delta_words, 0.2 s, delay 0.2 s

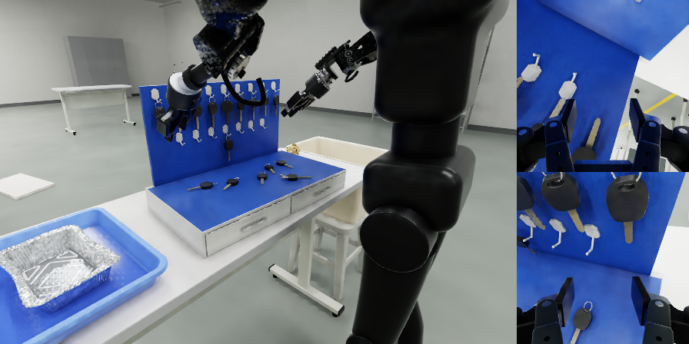R 104 171 1013, -68 70 24, 49 18 85, 55. L -218 171 728, -36 79 50, -45 33 -83, 56. Camera 410, 0 36 93, 100 0 0

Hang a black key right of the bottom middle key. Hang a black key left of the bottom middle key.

R left 4 down 21 near 9 tipnear 3 cw 1 tipright 5 open 1 L right 12 down 24 away 6 tipnear 2 ccw 5 tipright 7 open 1
